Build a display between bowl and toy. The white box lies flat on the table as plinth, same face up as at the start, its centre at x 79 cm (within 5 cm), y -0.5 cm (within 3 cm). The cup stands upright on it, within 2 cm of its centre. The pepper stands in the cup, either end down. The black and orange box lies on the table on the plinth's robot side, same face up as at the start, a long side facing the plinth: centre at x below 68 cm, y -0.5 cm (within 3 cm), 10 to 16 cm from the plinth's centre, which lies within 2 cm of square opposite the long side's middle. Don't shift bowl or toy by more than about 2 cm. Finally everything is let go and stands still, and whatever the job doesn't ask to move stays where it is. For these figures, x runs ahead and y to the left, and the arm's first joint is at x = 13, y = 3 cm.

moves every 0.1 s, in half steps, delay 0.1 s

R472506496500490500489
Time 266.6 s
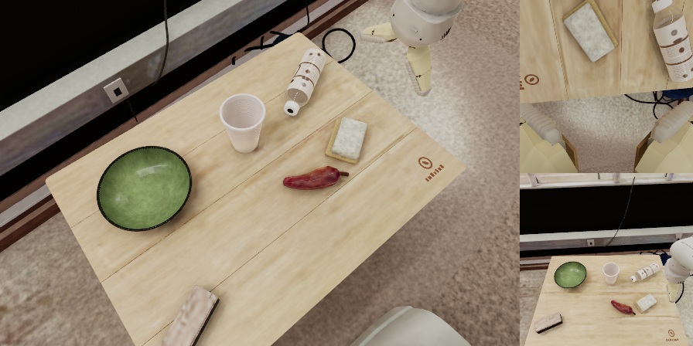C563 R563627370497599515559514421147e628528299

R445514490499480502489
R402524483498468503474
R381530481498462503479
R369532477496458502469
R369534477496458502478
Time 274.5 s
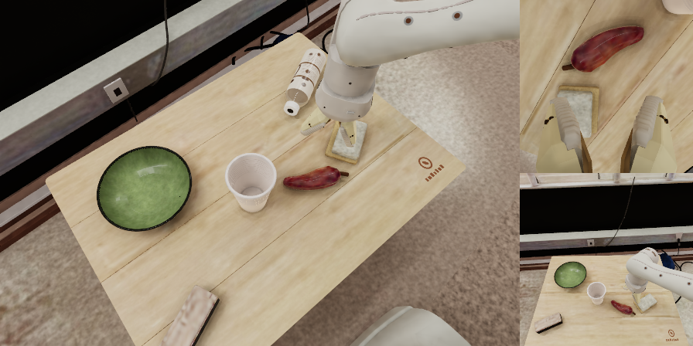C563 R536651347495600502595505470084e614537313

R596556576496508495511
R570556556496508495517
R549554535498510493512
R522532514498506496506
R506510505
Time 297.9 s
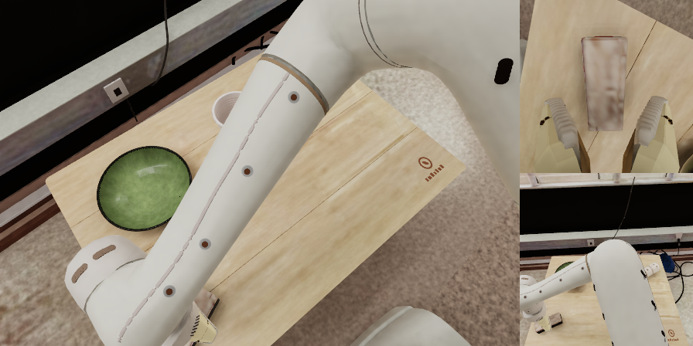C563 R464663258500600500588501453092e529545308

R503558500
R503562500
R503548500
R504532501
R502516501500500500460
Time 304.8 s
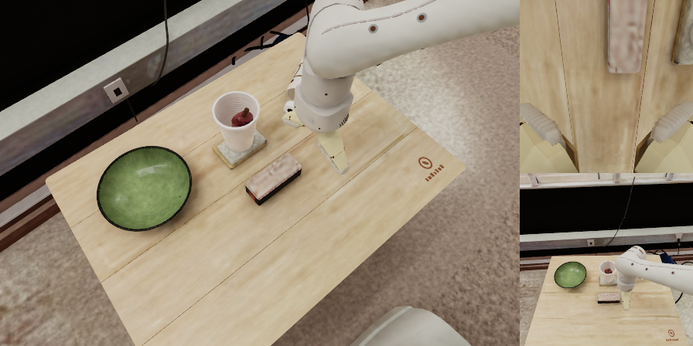C563 R525651339500600500563500422146e601531314

hold
hold
hold
hold
hold
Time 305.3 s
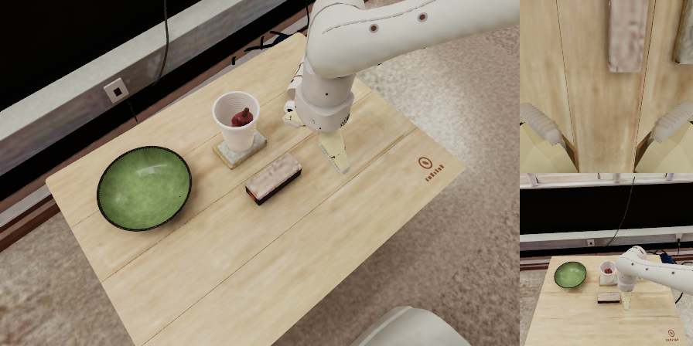C563 R526651339500600500563500422146e601531314

hold
hold
hold
hold
hold
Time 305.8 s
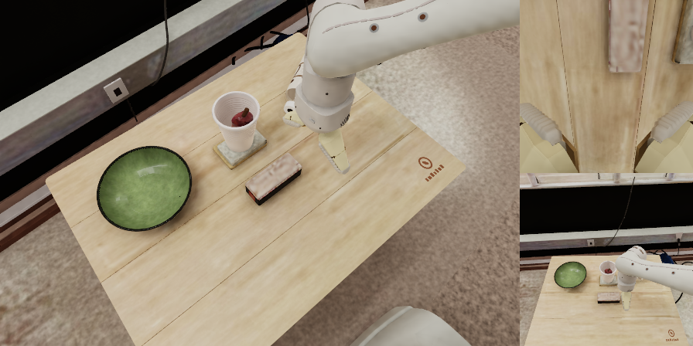C563 R526651339500600500563500422146e601531314

done
